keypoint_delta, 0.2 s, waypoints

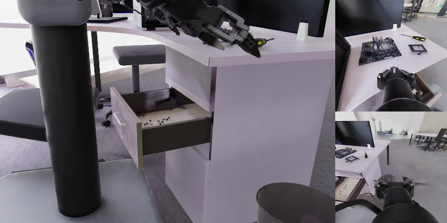R 123 91 510, 72 57 40, 50 -2 -87, 88. L 40 136 1126, 69 72 -7, -9 -1 -100, 7. Camera 150, 0 37 93, 100 -1 0

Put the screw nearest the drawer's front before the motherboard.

L500499500499499487502498514
